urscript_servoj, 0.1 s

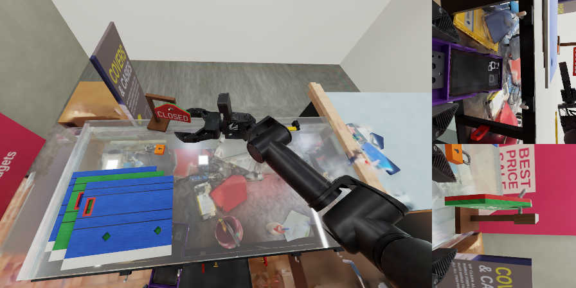R joints -34 -15 42 -68 -21 -1 46, 519 108 196, 23 95 -21, 97 -24 -1, 88. L joints 61 17 -19 -81 -12 -57 25, 45 144 67, 92 -18 -34, -19 -98 1, 84. Camera 164 26 656, 50 -10 -86, -8 -99 7
servoj([-0.5905, -0.2658, 0.7361, -1.1791, -0.3742, -0.0147, 0.8065]) # right
rq_move(37) # right
servoj([1.0688, 0.3004, -0.3383, -1.4210, -0.2079, -0.9948, 0.4426]) # left
rq_move(47) # left

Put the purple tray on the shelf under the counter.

servoj([-0.6142, -0.2161, 0.7478, -1.1192, -0.3591, -0.0345, 0.7973]) # right
rq_move(38) # right
servoj([1.0070, 0.3067, -0.3818, -1.4541, -0.1836, -0.9299, 0.4781]) # left
rq_move(86) # left
